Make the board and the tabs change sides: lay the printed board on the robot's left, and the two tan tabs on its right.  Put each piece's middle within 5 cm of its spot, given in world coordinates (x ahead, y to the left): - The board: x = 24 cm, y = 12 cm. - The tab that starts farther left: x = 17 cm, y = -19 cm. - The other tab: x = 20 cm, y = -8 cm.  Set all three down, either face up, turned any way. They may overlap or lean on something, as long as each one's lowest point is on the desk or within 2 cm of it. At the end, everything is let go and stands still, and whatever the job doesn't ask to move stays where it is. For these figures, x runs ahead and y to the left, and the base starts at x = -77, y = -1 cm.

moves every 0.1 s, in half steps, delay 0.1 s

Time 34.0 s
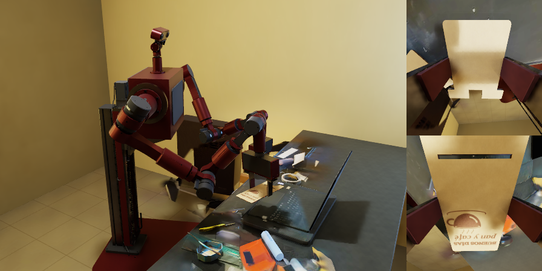C520 R557676568508600497560492421087e502665579 L573707683501600501431501427063e517671722 E500519

R501496496
hold
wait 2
L496502484498498500490e501498496
L486502445498494500490e506490487
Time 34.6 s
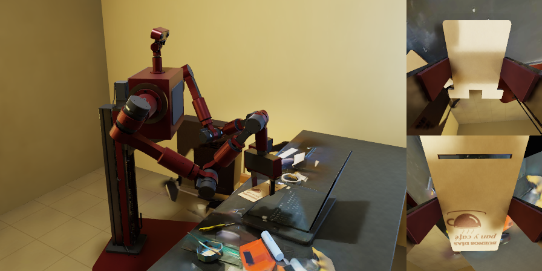C520 R557675567508600497560492420087e504663578 L572707682500600501432501426063e517670721 E500519

L474504407498492500490e513480478
L462508390500490500490e514474474
L452512396502488500490e512474472
L456512418500490500490e511478476
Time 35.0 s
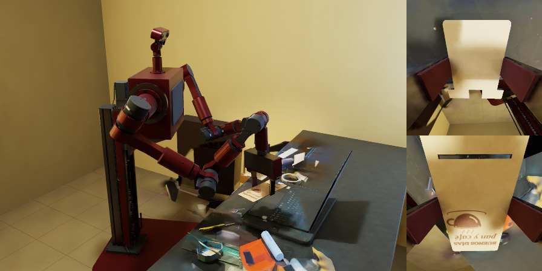C520 R557675567508600497560492421087e504663578 L564709661500600501440501420063e519666718 E500519

L470508450500494500490e506486485
L489504481e503492493
hold
hold
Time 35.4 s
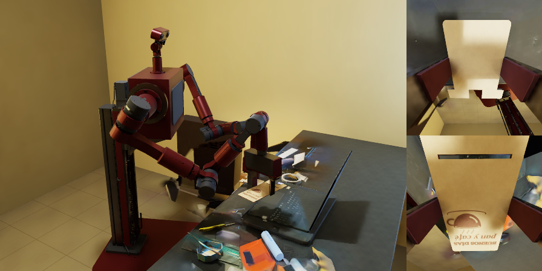C520 R557675567508600497560492421087e504663578 L561710654500600501442501419063e520664715 E500519

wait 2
L502512500
L502524500
L500518500
L500518500
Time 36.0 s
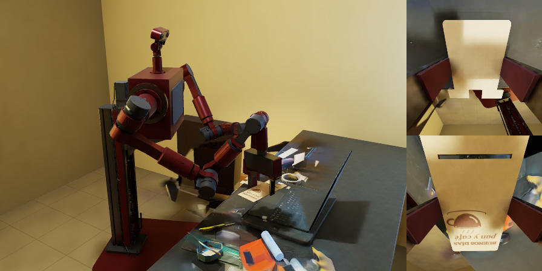C520 R557675567508600497560492421087e504663578 L561713654500600500442500419063e520664715 E500519

L500522498
L500520500
L500514500
L500508500
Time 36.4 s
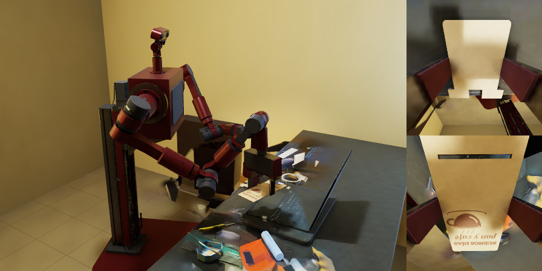C520 R557675567508600497560492421087e504663578 L561717654500600500442500419063e519665716 E500519

L500504500500500500517
L500502500500500500517
L500500500500500500511
hold
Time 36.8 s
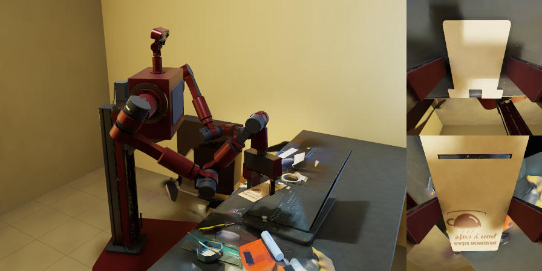C520 R557675567508600497560492421087e504663578 L561718654500600500442500418080e519665716 E500519

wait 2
L500494500
L500488502
L500482500
L500478500
L500476500
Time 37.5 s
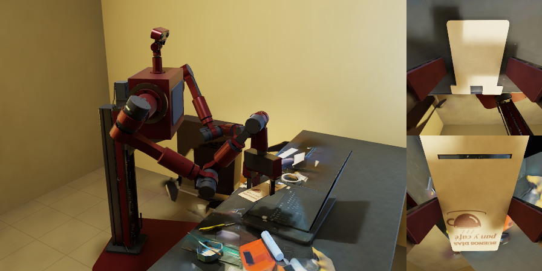C520 R557675567508600497560492421087e504663578 L561715654500600501442501419080e520665716 E500519

L500474500
L500474500
L500476500
L500486500
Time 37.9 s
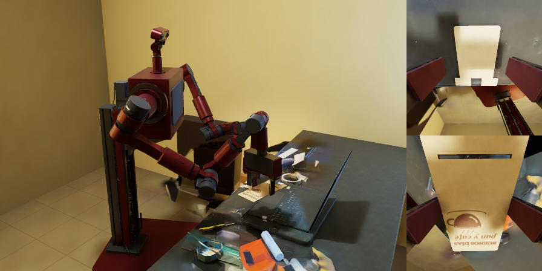C520 R557675567508600497560492421087e504663578 L561709654500600501442501419080e521663715 E500519

L500496500
hold
hold
L509498507500498500500e500500500
L535494531498490500500e499504508
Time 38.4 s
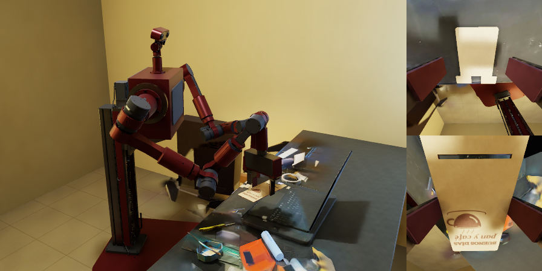C520 R557675567508600497560492421087e504663578 L562709655500600501442501418080e521664715 E500519

L564490565496480499500e499512518
L580490602495472497500e494520525
L582496633498464498500e490522528
L572504657500460500500e490522528
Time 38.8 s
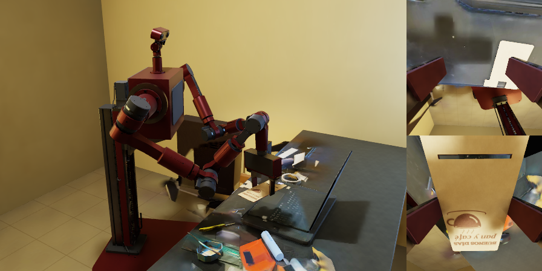C520 R557675567508600497560492420087e504663578 L578706675502600498460499408080e520666719 E500519

L553510666502460502500e488522528
L529514655503462504500e487518522
L512514624503470504500e488514516
L503510574503482504500e494508511
